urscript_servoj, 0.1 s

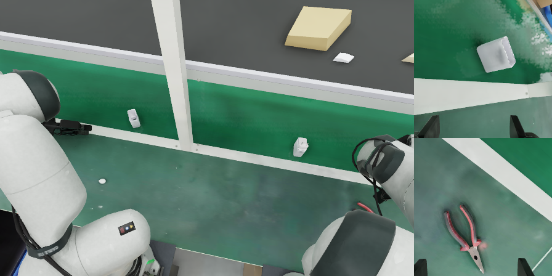R joints -61 -22 35 -160 4 146 -68, 330 -481 174, 0 -19 -98, 59 -79 16, 89. L joints 38 43 23 -105 -57 89 87, 403 556 64, 33 -80 -50, -11 -56 82, 72. Camera 5 15 950, 46 9 -89, 20 -98 0
servoj([-1.0727, -0.3877, 0.6074, -2.7842, 0.0698, 2.5469, -1.1875]) # right
rq_move(2) # right
servoj([0.6595, 0.7525, 0.3999, -1.8343, -0.9888, 1.5544, 1.5216]) # left
rq_move(49) # left

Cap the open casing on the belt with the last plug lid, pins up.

servoj([0.6233, 0.7399, 0.4826, -1.7983, -0.9116, 1.5366, 1.1354]) # left
